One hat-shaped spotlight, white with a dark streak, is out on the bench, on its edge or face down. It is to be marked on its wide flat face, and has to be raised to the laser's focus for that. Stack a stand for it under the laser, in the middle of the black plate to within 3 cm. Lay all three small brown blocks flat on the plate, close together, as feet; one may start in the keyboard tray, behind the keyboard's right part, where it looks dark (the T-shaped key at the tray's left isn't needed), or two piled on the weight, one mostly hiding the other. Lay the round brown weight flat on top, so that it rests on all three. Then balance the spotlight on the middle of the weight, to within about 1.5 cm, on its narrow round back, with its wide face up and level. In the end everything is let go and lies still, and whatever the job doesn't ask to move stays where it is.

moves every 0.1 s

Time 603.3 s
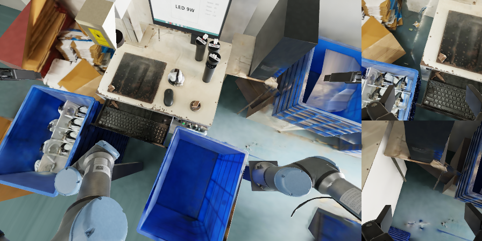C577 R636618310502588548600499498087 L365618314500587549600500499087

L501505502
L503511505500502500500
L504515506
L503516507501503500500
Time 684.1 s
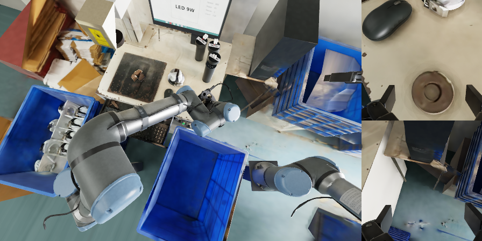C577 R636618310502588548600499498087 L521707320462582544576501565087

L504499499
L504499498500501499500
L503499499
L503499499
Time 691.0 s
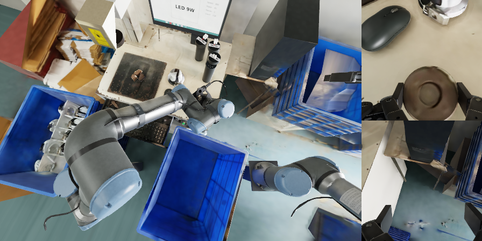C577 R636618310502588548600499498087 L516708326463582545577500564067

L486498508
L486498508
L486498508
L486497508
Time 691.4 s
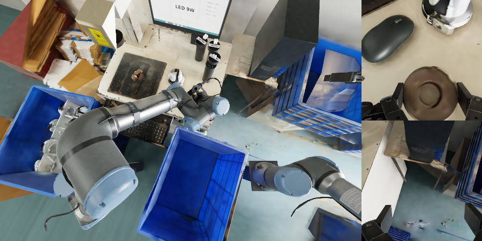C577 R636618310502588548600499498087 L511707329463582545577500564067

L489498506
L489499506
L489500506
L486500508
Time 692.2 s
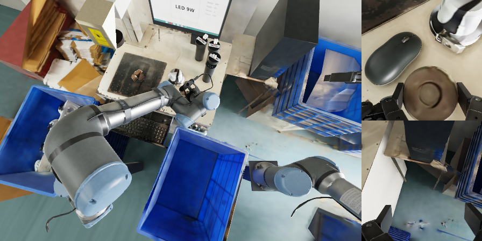C577 R636618310502588548600499498087 L501707334463582545577500564067

L486500508
L487500508
L486500508
L486500508
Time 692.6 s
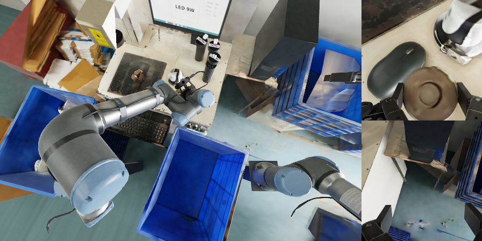C577 R636618310502588548600499498087 L496707337463582545577500564067

L486500507
L487500507
L486500507
L486500508
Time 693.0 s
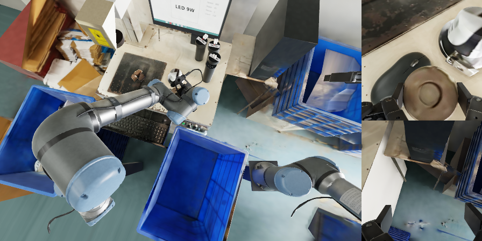C577 R636618310502588548600499498087 L492707340463582545577500564067

L487501508
L487501508
L487501507
L486500507
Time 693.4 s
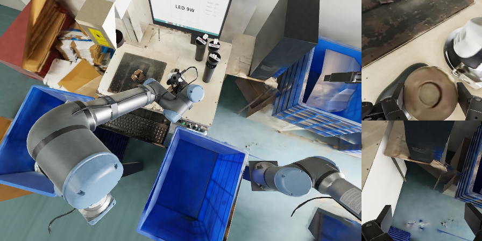C577 R636618310502588548600499498087 L486707343463582545577500564067

L487500508
L486500508
L486500508
L486500507
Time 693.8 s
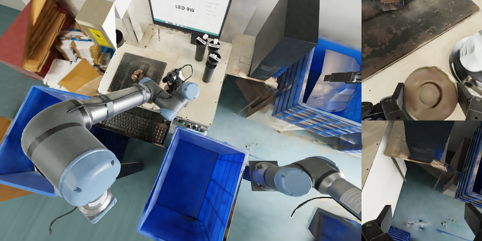C577 R636618310502588548600499498087 L481707345463582545577500564067

L487500507
L487501507
L487501508
L487501508
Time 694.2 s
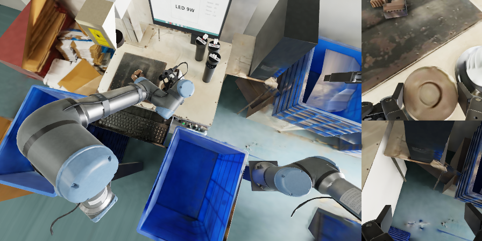C577 R636618310502588548600499498087 L475707349463582545577500564067

L487500508
L486500508
L486500508
L486500507
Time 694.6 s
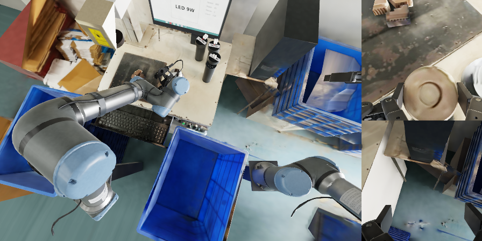C577 R636618310502588548600499498087 L470707352463582545577500564067

L487500507
L487501507
L487501508
L487501508
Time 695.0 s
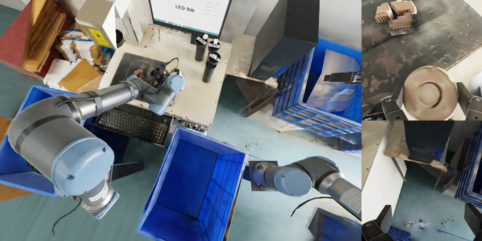C577 R636618310502588548600499498087 L465707355463582545577500564067

L486500508
L486500508
L486500508
L487500508
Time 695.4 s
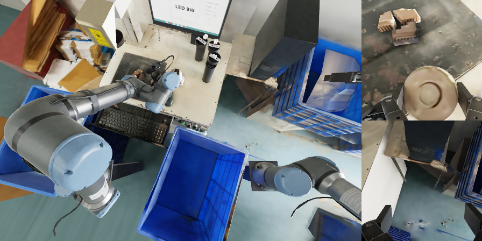C577 R636618310502588548600499498087 L460707358463582545577500564067

L487501507
L487500507
L487501507
L487500508
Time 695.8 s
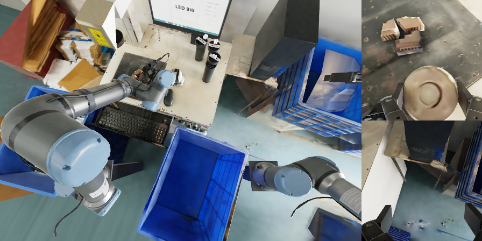C577 R636618310502588548600499498087 L456706360463582545577500564067

L487501508
L486500508
L486500508
L486500508
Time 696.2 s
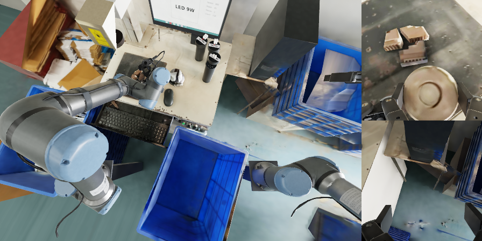C577 R636618310502588548600499498087 L450706363463582545577500564067

L487501507
L487501507
L487500508
L487500508
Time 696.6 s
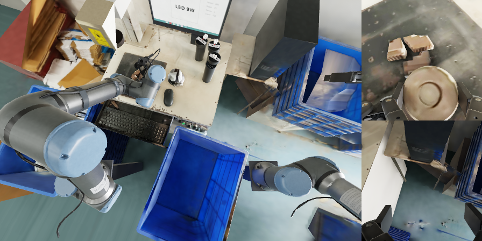C577 R636618310502588548600499498087 L445707366463582545577500564067

L487500508
L487501508
L486501508
L486501508
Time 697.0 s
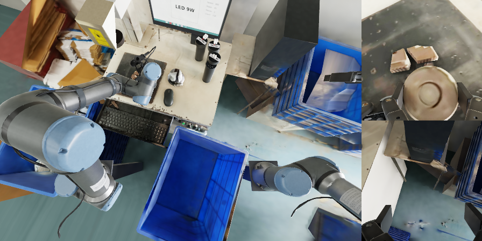C577 R636618310502588548600499498087 L439706369463582545577500564067

L487501507
L487502508
L487503507
L487504507
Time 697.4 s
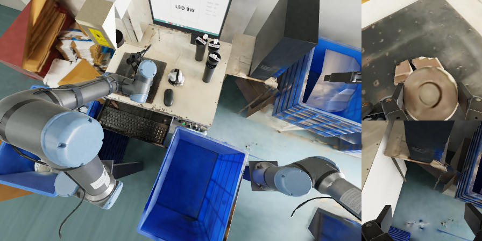C577 R636618310502588548600499498087 L435706372463581545577499564067

L489504506
L490504506
L491504505
L492504505
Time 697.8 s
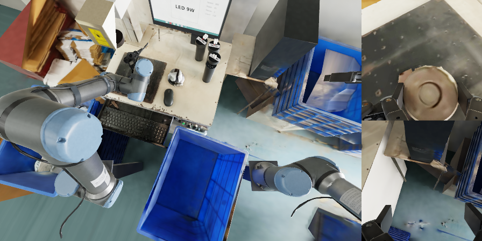C577 R636618310502588548600499498087 L431707374463581545577499564067

L493504504
L493504504
L494504503
L496504502
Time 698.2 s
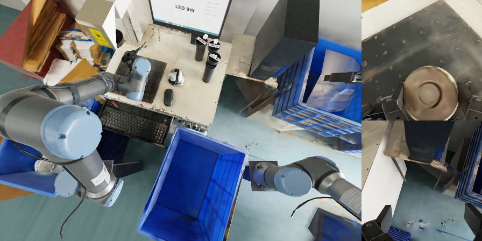C577 R636618310502588548600499498087 L428707376463581545577499564067

L498505501
L499507501
L499508501
L499508500
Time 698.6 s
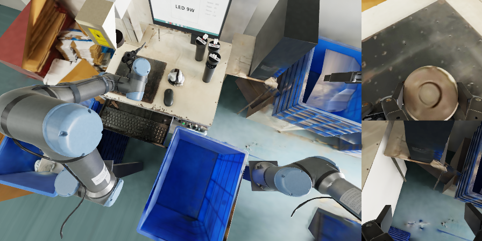C577 R636618310502588548600499498087 L427708376463581545577499564067

L500507500
L500506500
L500506500
L500505500
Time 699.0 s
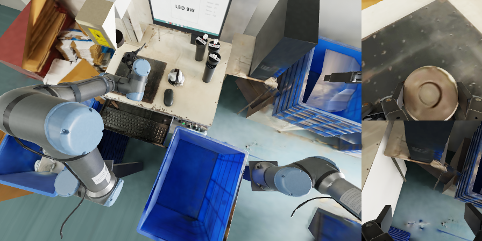C577 R636618310502588548600499498087 L427710376463581545577499564067

L500506500
L500505500
L500506500
L500505500
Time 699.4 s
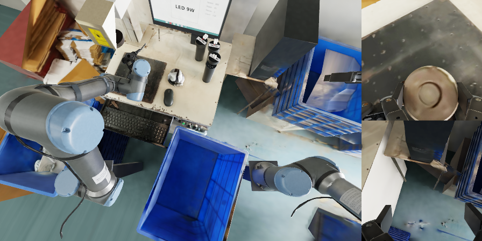C577 R636618310502588548600499498087 L427710376463581545577499564067

L500506500
L500505500
L500506500
L500506500
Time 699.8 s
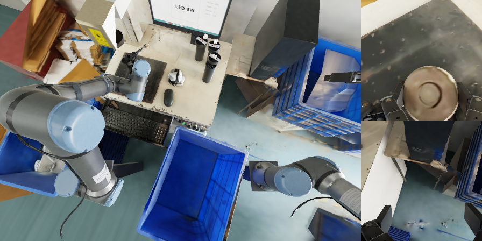C577 R636618310502588548600499498087 L427711377463581545577499564067

L500506500
L500505499499501500520
L500503499499501500520
L500503499499500500520
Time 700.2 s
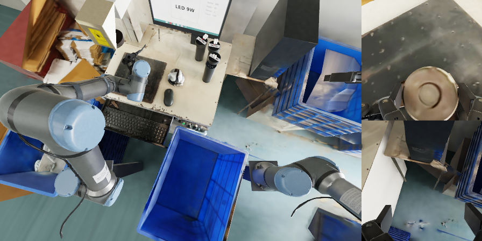C577 R636618310502588548600499498087 L427713376464582545577500563078

L500502500500500500515
hold
hold
L501503499
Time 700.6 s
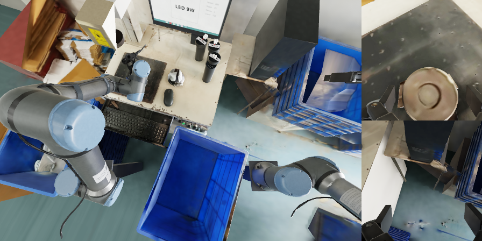C577 R636618310502588548600499498087 L427712377464582545577500563087

L501503499
L500502499
L500502499
L500502499
L501502500
L501502500
L501502500
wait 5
R495503502499501500500
R490506504498502501500
R487508506497503501500
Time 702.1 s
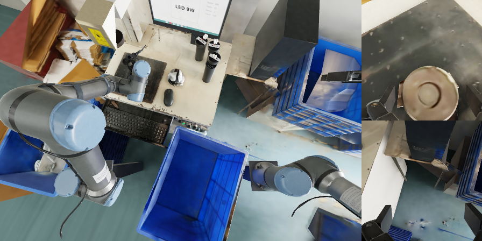C577 R634619311502589546600500496087 L427713377463582545577500563087

R487508506497504501500
R491505504498503500500
R491504504499502500500
R490505504499502500500
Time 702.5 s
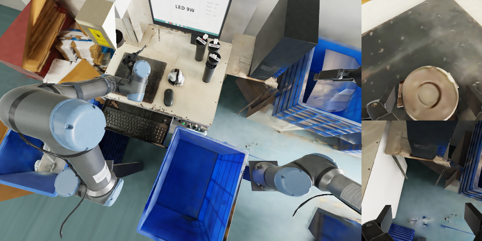C577 R630621313503590544600501492087 L427713377464582545577500563087

R487507506498503501500
R487508505497504501500
R487508506497504500500
R486507506498503500500
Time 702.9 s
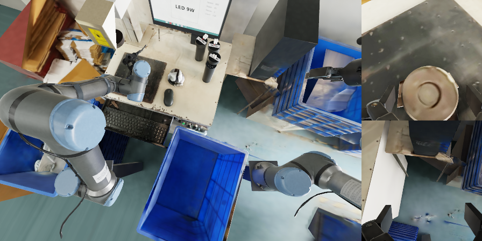C577 R625624315504591541599501488087 L427713377464582545577500563087

R487507506498503500500
R489506505498503501500
R489506505498503501500
R488506505498503501500
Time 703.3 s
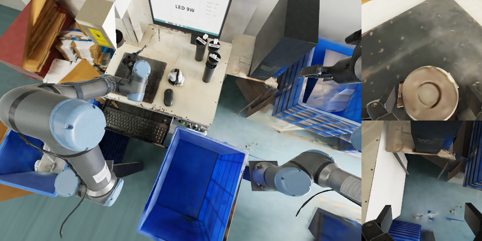C577 R621627317505592539599502484087 L427713377464582545577500563087

R486507505498503501500
R486507506497503500500
R487507506497503500500
R487507506497503501500
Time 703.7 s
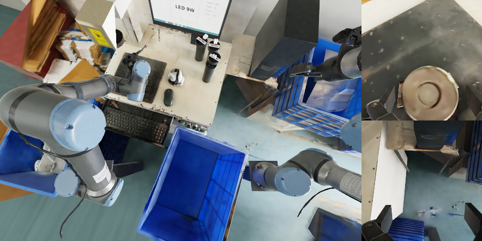C577 R616630319506593535598501480087 L427713377464582545577500563087

R487507506498503501500
R486506506498503501500
R486506506498503501500
R487506505498504501500
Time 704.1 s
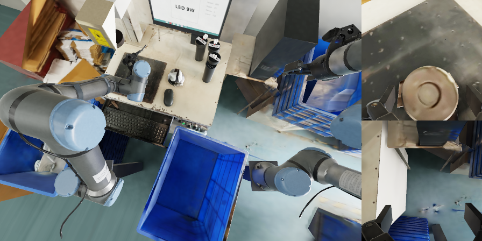C577 R611632321506595532597502476087 L427713377464582545577500563087

R487507505498503501500
R486507506498503500500
R486507506498503500500
R486507506498503501500
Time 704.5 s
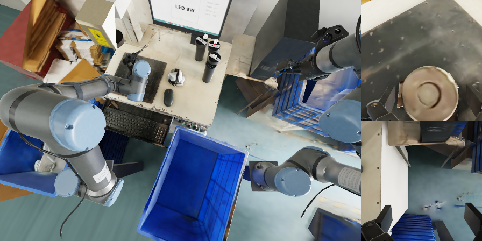C577 R606635323507595529596502472087 L427713377464582545577500563087

R487507506498503501500
R487506506498503501500
R486506506498503501500
R486507505498503501500
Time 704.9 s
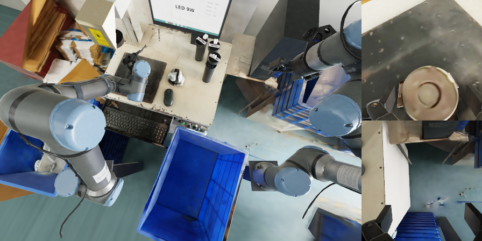C577 R602637325507596527595502468087 L427713377464582545577500563087

R486507506498503501500
R486506506498503500500
R486506506498503500500
R486507505498503501500
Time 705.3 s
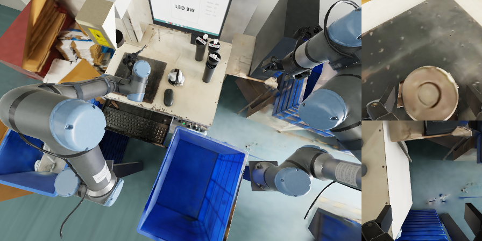C577 R597640327508597523593501464087 L427713377464582545577500563087

R486507506498503501500
R486507506498503501500
R486506506498502501500
R487507505498502501500
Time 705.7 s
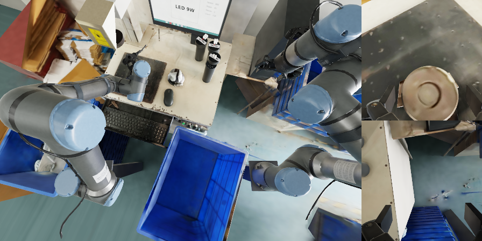C577 R593643329507598521592501461087 L427713377464582545577500563087

R486506506498502501500
R486507506498503500500
R486507506498503501500
R486507506498503501500
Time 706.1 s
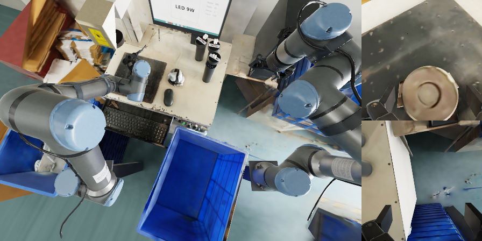C577 R587646331507598518591501458087 L427713377464582545577500563087

R486507506498503501500
R486506506498503500500
R486507505
R486507505498502501500
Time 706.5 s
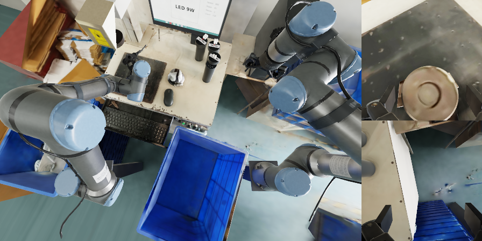C577 R582649333507599515589500455087 L427713377464582545577500563087

R486507506
R486507507498503501500
R486507506499503500500
R486507506498503501500
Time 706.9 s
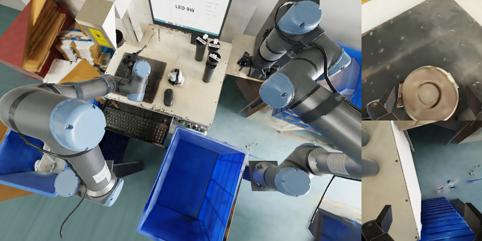C577 R577651335507599513588500452087 L427713377464582545577500563087

R486507505498502501500
R486506506
R486507506499502500500
R486507506499502500500
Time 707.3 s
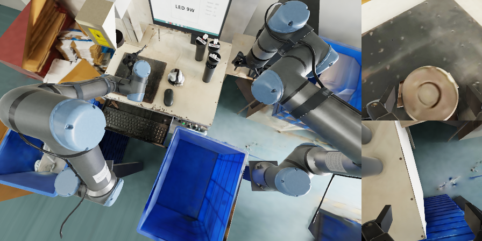C577 R573654337507599511586500450087 L427713377464582545577500563087

R486507506498503501500
R486506506498502501500
R486507506498502501500
R486507506499502500500
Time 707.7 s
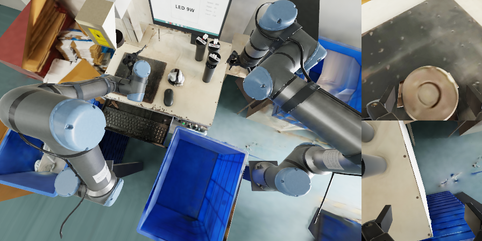C577 R568657339506599508585499447087 L427713377464582545577500563087

R486507506499503500500
R486507506499502501500
R486507506498502501500
R486507506
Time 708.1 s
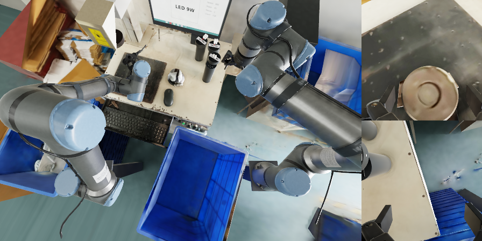C577 R563659341506600506583499445087 L427713377464582545577500563087

R486507506499502500500
R486507506499502500500
R485507506499502501500
R486507506498502501500
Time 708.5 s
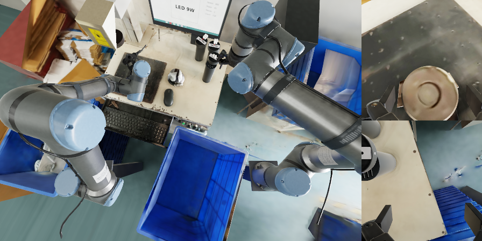C577 R559662343506600505582498443087 L427713377464582545577500563087

R486508505
R486507506499502500500
R486507505499502500500
R486507506
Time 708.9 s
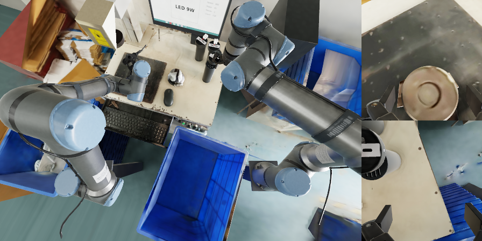C577 R553665346505600503581497441087 L427713377464582545577500563087

R486507506498501501500
R486507506499501501500
R486507506499502501500
R486508506
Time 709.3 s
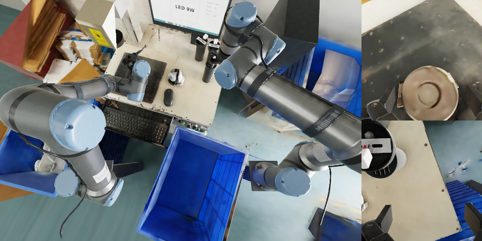C577 R549667348505600501580497439087 L427713377464582545577500563087

R485507506499502500500
R486507506
R486507505498502500500
R486508505
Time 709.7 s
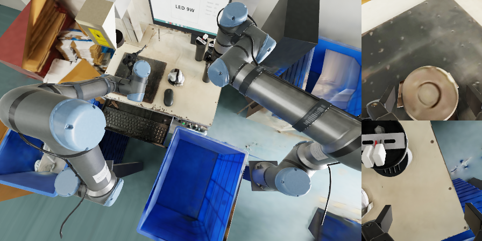C577 R544670350505600500578496438087 L427713377464582545577500563087

R486507505
R486508506499501501500
R486507506
R486508506499502501500
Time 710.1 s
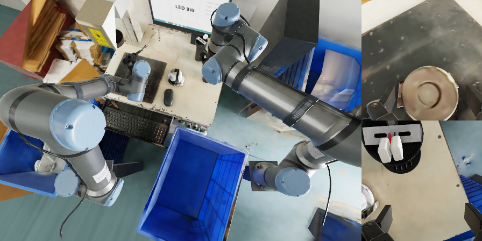C577 R539673352504600498577496437087 L427713377464582545577500563087

R486507506
R486507506499502500500
R486507506
R486508505
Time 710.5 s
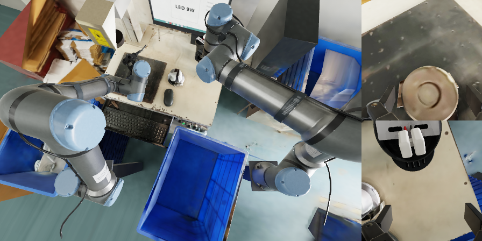C577 R534676354504600497576495435087 L427713377464582545577500563087

R486508505499501500500
R485507506
R486507506499501501500
R486508506499501501500
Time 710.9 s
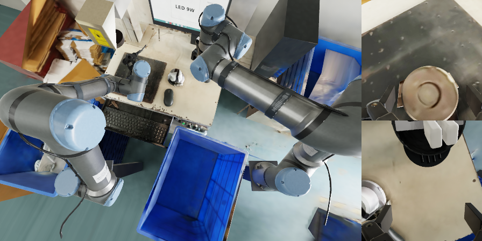C577 R529678356503600496575495435087 L427713377464582545577500563087

R486508506
R486507506499501500500
R486507505
R486508505499501500500
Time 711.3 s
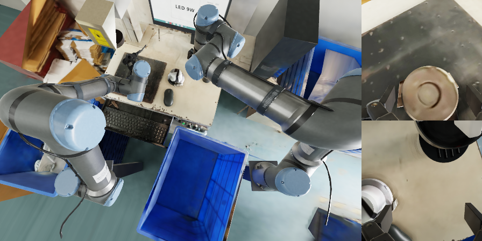C577 R524681358503600495575495434087 L427713377464582545577500563087

R486508505
R486508505499501500500
R486507505
R486508506499501500500
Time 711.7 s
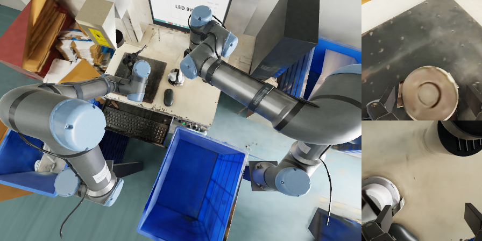C577 R520683360503600494574494433087 L427713377464582545577500563087

R486508506
R486508505499501500500
R486508505
R486508505499501501500
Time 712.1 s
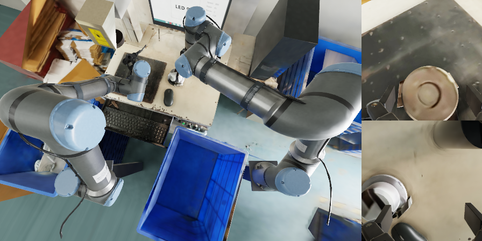C577 R514686362503600493573494432087 L427713377464582545577500563087

R486508505
R486507505499501500500
R486507506
R486508506499501500500
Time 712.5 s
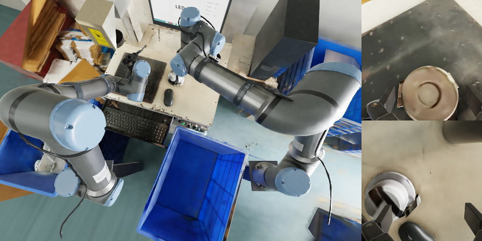C577 R510689364502600492573493432087 L427713377464582545577500563087

R486509506
R487508505
R487508505500501500500
R487508505
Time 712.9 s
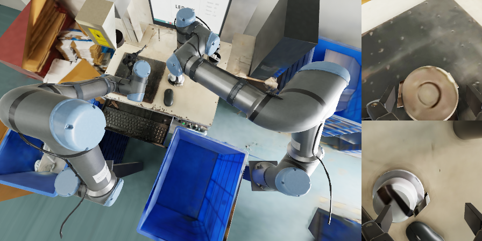C577 R505692367502600492572493431087 L427713377464582545577500563087

R486508505499501500500
R487507505
R488506504
R490506504
